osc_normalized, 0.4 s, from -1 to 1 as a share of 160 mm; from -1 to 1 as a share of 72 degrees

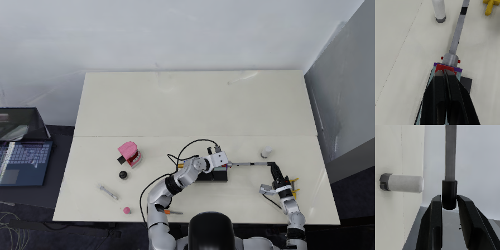R 314 -286 122, 97 22 -3, 1 9 100, 16. L 325 -77 147, 29 -71 -64, -96 -26 -14, 0. Camera -9 57 1138, 45 0 -89, -2 -100 -1

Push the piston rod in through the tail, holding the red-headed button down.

[0.001, 0.055, -0.007, 0.000, 0.000, 0.001, 1.00, 0.000, 0.000, 0.000, 0.000, 0.000, 0.000, 1.00]
